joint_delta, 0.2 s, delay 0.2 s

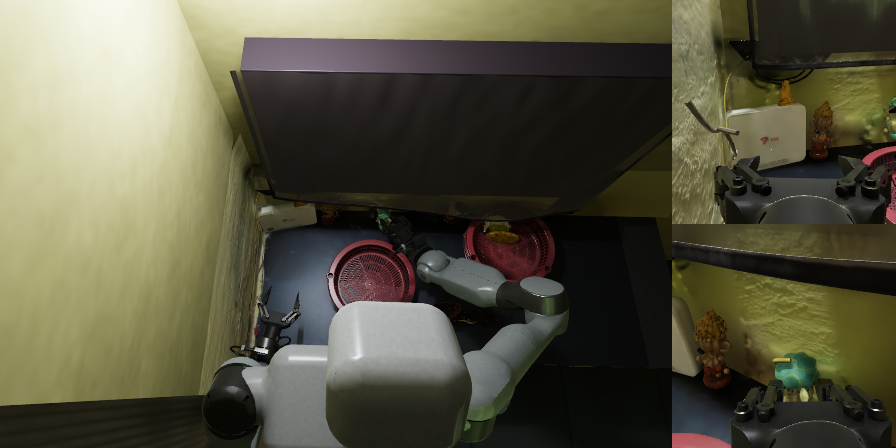R joints -10 44 -74 79 73 15 14, 594 -117 141, 74 45 -50, 52 -85 1, 36. L joints 112 -78 -31 -109 -4 -17 3, 298 208 204, 95 -16 -26, -16 -99 -1, 89. Camera 18 21 1540, 36 2 -93, 3 -100 -1

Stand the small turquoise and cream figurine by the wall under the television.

R496558490394532522461464
